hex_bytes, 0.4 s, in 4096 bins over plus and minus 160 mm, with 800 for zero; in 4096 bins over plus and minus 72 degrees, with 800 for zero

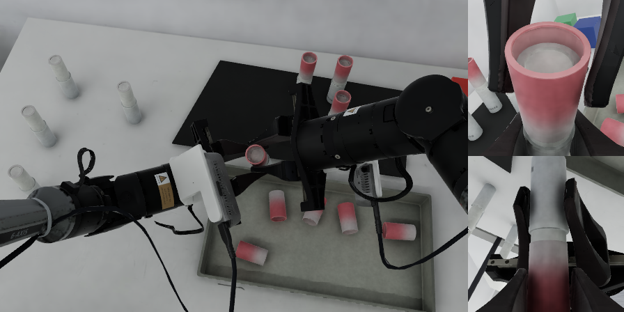R 34 504 272, -69 69 20, 8 35 -93, 25. L 36 556 291, 90 20 38, 32 30 -90, 23. Camera 681, 0 88 47, 100 0 0

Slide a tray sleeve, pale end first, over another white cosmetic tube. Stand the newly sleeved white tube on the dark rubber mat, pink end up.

7C77DF79080C7FC803919800800800800800800E08
